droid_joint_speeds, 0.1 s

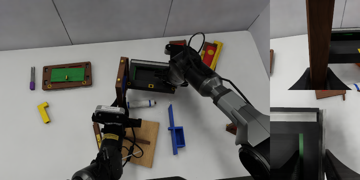R joints 25 122 -96 -12 61 40, 439 -159 112, 23 -8 -97, -22 -97 2, 30. L joints -55 109 -47 -57 -50 29, 364 29 149, 91 -20 -36, -22 -98 -1, 16. Camera 156 6 760, 37 -4 -93, -9 -100 1

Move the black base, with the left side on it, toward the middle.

[0.00, 0.00, 0.00, 0.00, 0.00, 0.00, 1.00, 0.08, 0.07, -0.04, 0.17, -0.02, -0.03, 1.00]
